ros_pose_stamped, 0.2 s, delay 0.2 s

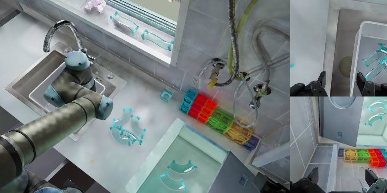R 377 -285 628, 48 -3 -87, 1 100 -3, 88. L 397 410 270, -4 4 -100, -10 99 4, 60. Camera 166 -47 1156, 39 27 -88, 56 -83 0
right_pose: {position: {x: 0.3767, y: -0.2854, z: 0.6284}, orientation: {x: -0.002, y: 0.968, z: -0.017, w: 0.250}}
right_gripper: {position: 0.0876}
left_pose: {position: {x: 0.3969, y: 0.4095, z: 0.2698}, orientation: {x: 0.049, y: -0.998, z: -0.020, w: 0.017}}
left_gripper: {position: 0.0604}

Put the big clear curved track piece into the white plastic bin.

left_pose: {position: {x: 0.4132, y: 0.2841, z: 0.2797}, orientation: {x: -0.137, y: -0.991, z: -0.001, w: 0.003}}
left_gripper: {position: 0.0605}
